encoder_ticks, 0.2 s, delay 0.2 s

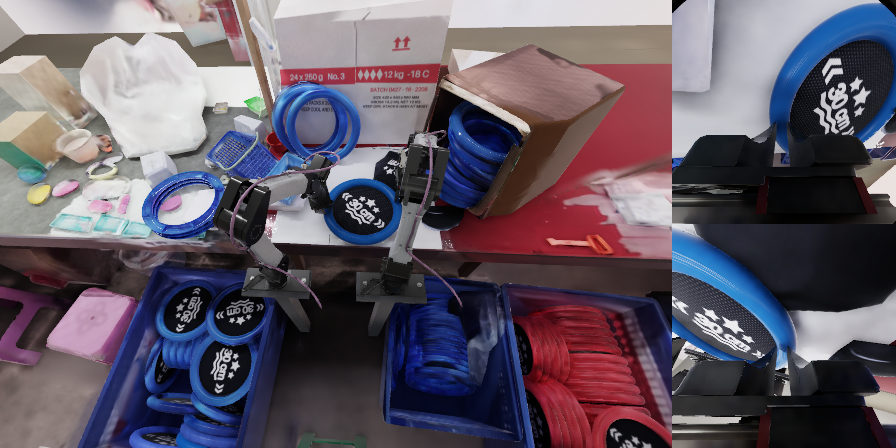R joints -12 115 86 -65 -14 -12, 322 -226 48, -2 25 -97, -1 -97 -25, 16. L joints -26 84 49 -31 -2 -42, 261 41 50, 37 -15 -92, 23 -94 24, 17. Camera -308 -52 866, 53 6 -85, 5 -100 -4
1906,3354,3022,1310,1886,1907,16,1754,3003,2603,1692,2029,1573,17

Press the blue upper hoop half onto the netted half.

1916,3359,3032,1304,1896,1900,16,1755,3010,2600,1683,2037,1577,16
